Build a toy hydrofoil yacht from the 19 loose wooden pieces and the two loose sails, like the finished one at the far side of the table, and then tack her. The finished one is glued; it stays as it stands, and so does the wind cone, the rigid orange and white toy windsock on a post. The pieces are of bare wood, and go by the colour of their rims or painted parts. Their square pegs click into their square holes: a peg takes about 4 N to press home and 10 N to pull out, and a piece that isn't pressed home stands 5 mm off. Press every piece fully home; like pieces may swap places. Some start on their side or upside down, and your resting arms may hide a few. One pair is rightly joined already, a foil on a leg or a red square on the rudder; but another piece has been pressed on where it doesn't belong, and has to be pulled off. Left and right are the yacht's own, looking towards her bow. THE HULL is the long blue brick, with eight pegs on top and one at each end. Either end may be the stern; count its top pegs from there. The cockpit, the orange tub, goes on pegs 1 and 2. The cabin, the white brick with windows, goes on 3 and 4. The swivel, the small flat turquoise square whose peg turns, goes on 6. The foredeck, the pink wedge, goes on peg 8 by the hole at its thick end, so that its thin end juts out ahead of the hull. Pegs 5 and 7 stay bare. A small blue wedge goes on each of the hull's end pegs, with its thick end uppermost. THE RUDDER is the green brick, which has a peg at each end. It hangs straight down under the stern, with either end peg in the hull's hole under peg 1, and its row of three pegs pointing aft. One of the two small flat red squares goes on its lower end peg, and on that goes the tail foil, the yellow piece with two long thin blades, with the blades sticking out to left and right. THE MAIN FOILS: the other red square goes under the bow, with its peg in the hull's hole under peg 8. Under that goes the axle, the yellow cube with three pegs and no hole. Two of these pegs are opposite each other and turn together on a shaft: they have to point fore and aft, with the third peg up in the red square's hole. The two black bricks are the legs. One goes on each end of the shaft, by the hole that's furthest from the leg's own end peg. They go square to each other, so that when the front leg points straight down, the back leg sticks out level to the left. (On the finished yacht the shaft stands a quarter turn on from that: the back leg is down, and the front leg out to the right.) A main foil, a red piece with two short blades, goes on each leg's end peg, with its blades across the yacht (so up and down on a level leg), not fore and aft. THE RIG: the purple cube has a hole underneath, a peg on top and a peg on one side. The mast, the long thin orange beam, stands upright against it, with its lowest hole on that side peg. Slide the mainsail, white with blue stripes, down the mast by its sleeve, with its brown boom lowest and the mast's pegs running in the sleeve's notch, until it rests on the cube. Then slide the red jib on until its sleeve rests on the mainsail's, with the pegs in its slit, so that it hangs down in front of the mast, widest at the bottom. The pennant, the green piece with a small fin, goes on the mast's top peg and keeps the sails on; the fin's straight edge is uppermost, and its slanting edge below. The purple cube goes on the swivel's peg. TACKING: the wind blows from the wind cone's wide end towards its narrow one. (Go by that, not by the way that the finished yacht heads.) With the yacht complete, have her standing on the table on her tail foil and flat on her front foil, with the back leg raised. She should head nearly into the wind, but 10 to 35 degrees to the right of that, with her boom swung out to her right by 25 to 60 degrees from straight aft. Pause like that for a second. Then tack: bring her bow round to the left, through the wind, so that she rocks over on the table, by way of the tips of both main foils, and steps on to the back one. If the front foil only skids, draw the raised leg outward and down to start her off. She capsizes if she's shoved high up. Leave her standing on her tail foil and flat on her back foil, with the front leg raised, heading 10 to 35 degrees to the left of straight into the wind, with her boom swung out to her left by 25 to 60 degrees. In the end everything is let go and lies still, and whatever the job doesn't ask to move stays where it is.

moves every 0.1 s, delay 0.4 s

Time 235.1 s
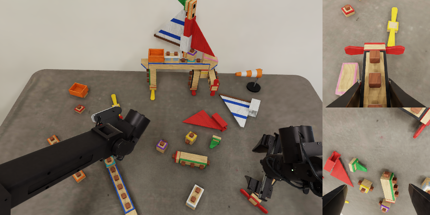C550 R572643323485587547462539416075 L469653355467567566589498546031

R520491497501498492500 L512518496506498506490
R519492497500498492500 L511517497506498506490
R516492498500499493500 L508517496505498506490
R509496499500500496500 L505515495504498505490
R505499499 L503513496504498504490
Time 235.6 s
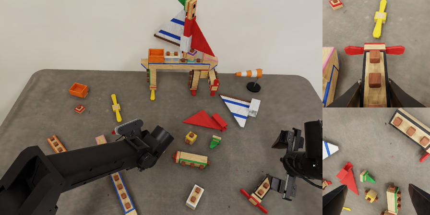C550 R584637321495588548471545415075 L480663354463559571588499547031

R504499500 L502513496503498505490
R503499500 L499510496502498505490
R503499501 L496508497502499504490
R503499501 L495507498502499503490
R503499501 L494509498501498504490
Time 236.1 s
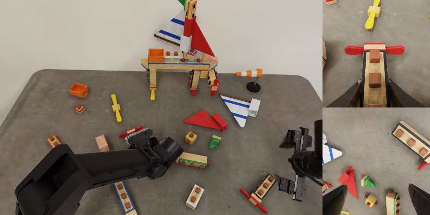C550 R586636321497588548473545415075 L485669353461556574588499547031

L494510498500498505490
L494508497500499505490
L494506497501499504490
L494507497501498504490
L493506497500498505490
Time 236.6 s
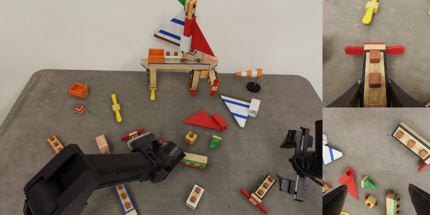C550 R587636320498588548473546415075 L486673353461555574588498547031

L493504497500499504490
L494502497500499504490
L494502497500499504490
L494502497500499504490
L494502497500499504490
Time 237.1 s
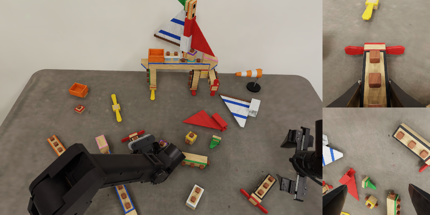C550 R587636321499588548473546415075 L486675353461554574588498547031

L494502497500499504490
L496502497
L498501498
hold
hold
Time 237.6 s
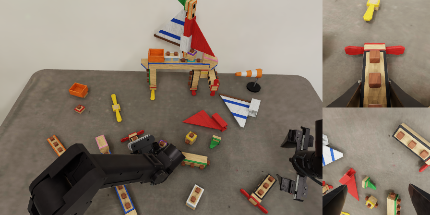C550 R587636321499588548473546415075 L485675353459553574588500548031

hold
L500501500500500500515
L500501500500500500515
L500500500500500500514
hold
hold
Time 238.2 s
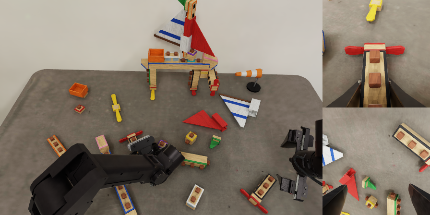C550 R587636321499588548473546415075 L484675352459552574588501548032

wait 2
L505495493
L509490485
L512485480
L512482480
L511482479
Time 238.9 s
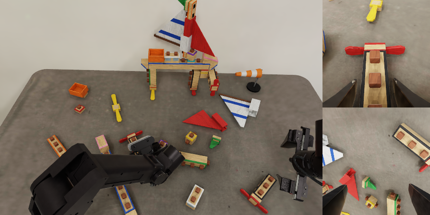C550 R587636321499588548473546415075 L484675352458553574587501548045

L511482478
L514488482495502501500
L517493487491504502500
L520499491485507502500
L522503491482509503500
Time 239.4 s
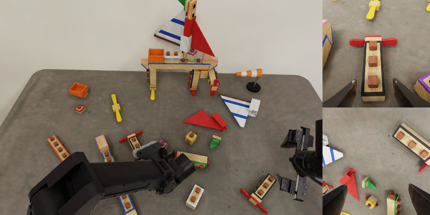C550 R587636321499588548473546415075 L491668342459553574588501548045

L523504490480511503500
L523504489480512503500
L522503488481513503500
L521503487482513503500
L520501487482513502500
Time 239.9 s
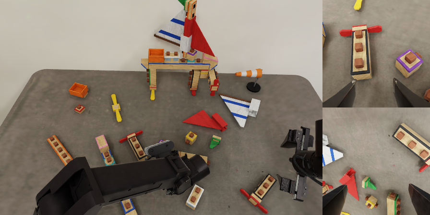C550 R587636321499588548473546415075 L501666338465565567592511537045

L520501486482513502500
L520499484482513501500
L520499482482514501500
L520497481482515500500
L519497480483515500500
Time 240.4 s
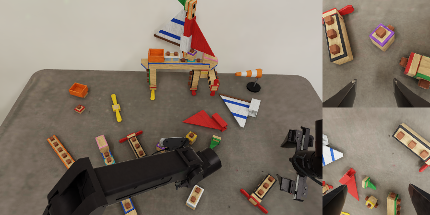C550 R587636321499588548473546415075 L511666333475581553597520515045

L518496479483515500500
L517495479483516499500
L515495479484515499500
L515494480485514498500
L514494479486514498500
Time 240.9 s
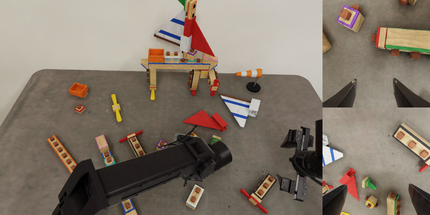C550 R587636321499588548473546415075 L520664325485592536597521489045

L514493478486514497500
L512493478486514497500
L511494480488513497500
L507496486492509498500
L506498487493507498500
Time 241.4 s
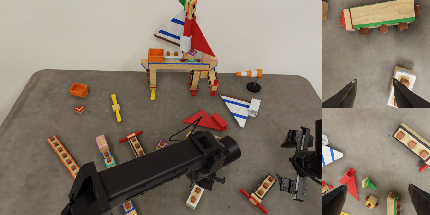C550 R587636321499588548473546415075 L527660317494598518593512465045

L506498488493506498500
L506498489493506498500
L504502492495505498500
L502506495497503499500
L502507496498502499500
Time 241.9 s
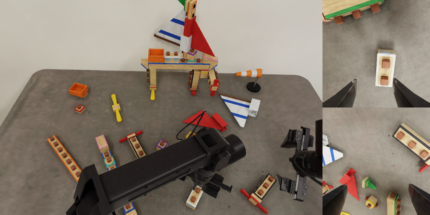C550 R587636321499588548473546415075 L531658311499600505587504451045

L504506497498502498500
L504504497498502498500
L504501498
L503499498
L502499498
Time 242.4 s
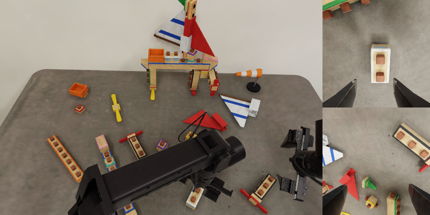C550 R587636321499588548473546415075 L531661309498600502585503448045

L502499498
L502499498
L502499499
hold
hold
hold
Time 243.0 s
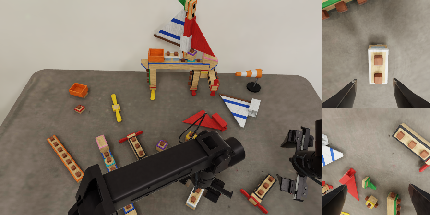C550 R587636321499588548473546415075 L532661309499600501585501447045

L501507500
L502515500
L502520500
L502519500
L502516500
L502514500
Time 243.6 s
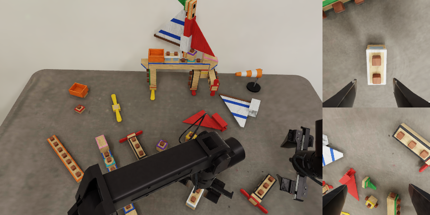C550 R587636321499588548473546415075 L532664309500600501585500447045

L501513500500499500500
L500512499
L500511500
L500510500
L499511500
